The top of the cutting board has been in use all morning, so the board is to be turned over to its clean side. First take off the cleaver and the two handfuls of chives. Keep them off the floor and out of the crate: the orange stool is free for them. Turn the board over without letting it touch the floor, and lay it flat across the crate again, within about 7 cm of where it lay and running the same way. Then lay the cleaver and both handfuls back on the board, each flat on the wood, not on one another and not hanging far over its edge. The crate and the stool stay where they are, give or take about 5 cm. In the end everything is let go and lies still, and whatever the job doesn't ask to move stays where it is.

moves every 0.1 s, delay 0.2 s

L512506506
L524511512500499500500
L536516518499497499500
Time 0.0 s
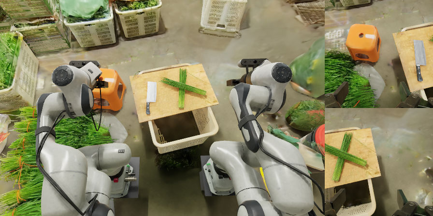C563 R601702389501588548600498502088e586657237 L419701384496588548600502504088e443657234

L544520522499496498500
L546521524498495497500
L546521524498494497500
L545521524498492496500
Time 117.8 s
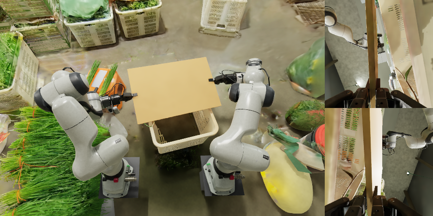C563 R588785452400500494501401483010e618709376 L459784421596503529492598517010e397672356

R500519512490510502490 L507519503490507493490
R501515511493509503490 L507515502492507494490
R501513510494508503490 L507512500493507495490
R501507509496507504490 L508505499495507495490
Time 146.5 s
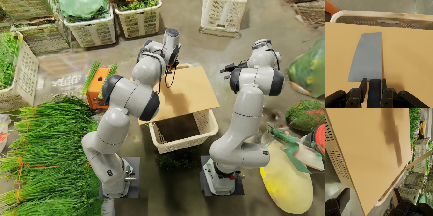C563 R609771455418557506444418504076e606669368 L515755449497599510595500531029e476650337

L522500497
L520499496
L519499495
L518500495
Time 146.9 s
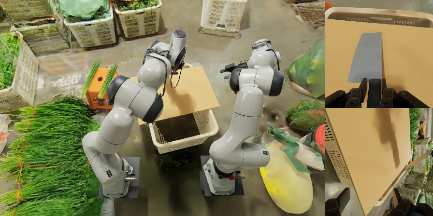C563 R609771455418557506444418504076e606669368 L522755449497599511595500532029e479652337

L516500495499500500490
L515500496
L514500496
L514500496
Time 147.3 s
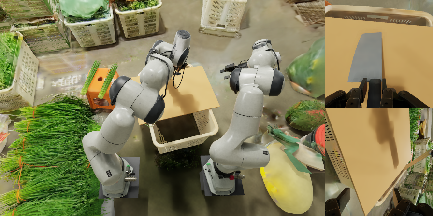C563 R609771455418557506444418504076e606669368 L526755448497599511595499532029e480654337

L513500496
L511501496
L508501496
L506500496
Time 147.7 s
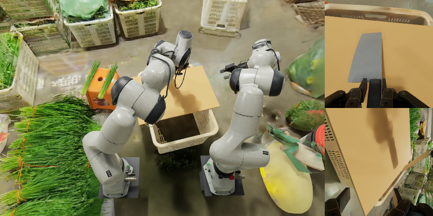C563 R609771455418557506444418504076e606669368 L528755448497599511595500532029e481654337

L505500496
L505500496
L505500496
L505500497
L503500498
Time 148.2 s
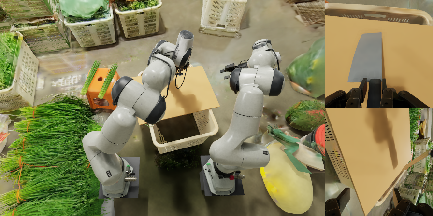C563 R609771455418557506444418504076e606669368 L529755447497599510595500532029e481655337

hold
hold
L498500501
L498500501
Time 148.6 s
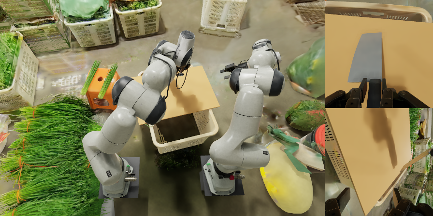C563 R609771455418557506444418504076e606669368 L530755447497599510595500532029e481655337

hold
hold
hold
hold
hold
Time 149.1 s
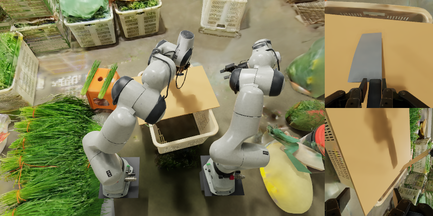C563 R609771455418557506444418504076e606669368 L530755447497599510595500532029e481655337

L500501500
L500503500
L500506500
L500510500
L501515498502500501490
L501519497504500501490
L503523495507500502490
L503525490509500503490
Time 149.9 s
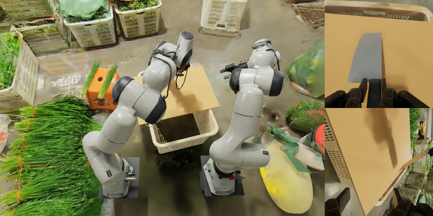C563 R609771455418557506444418504076e606669368 L530758447496599510595501532029e482655337

L504527485511500504490
L504528482513500504490
L502526481514500504490
L500525481515500505490
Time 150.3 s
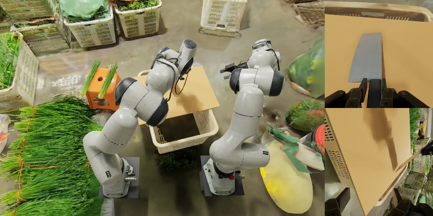C563 R609771455418557506444418504076e606669368 L532766445493598519595501531029e485656335

L497522482515500505490
L496521484515500505490
L495522485515500505490
L495523485516499505490
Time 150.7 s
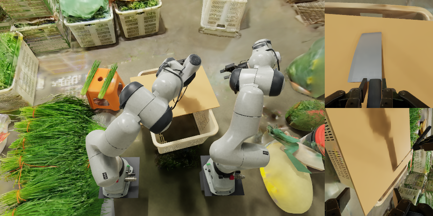C563 R609771455418557506444418504076e606669368 L535773440489594532595501531029e490656328

L495525486516499505490
L495526487516499505490
L494526488516500505490
L493526490516500505490
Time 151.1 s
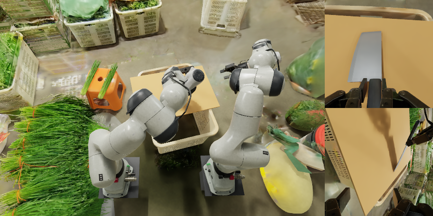C563 R609771455418557506444418504076e606669368 L536780436485588545595501531029e497660321

L492525492516500505490
L492524494517500505490
L491521497516500505490
L491516499515500505490
